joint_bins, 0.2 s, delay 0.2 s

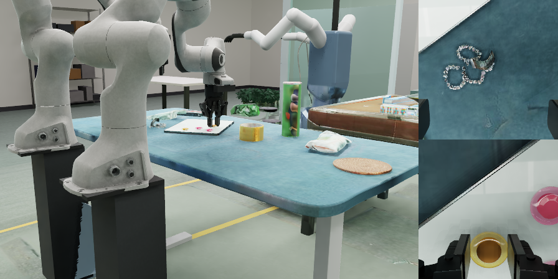R joints 25 41 6 -97 -6 138 80, 585 90 36, 0 1 -100, -100 3 0, 27. L joints 6 -17 0 -146 0 130 52, 422 290 227, 0 0 -100, -100 3 0, 85. Camera -483 -1158 326, 63 75 -22, 77 -64 0

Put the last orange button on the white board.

128 128 128 128 128 129 128 136 128 128 128 128 128 128 128 255
